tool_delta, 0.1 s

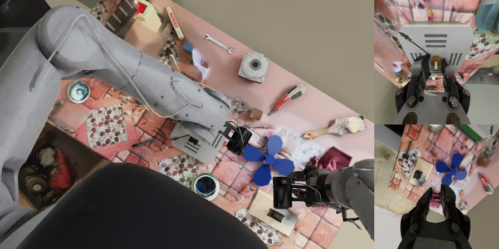R 266 917 -12, -35 94 1, 1 -1 100, 19. L 38 1002 135, 0 100 0, -50 0 -86, 24. Camera 1078, 0 99 15, 100 0 0

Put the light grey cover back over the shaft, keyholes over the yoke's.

R500500500500500500501 L500500500500500500513
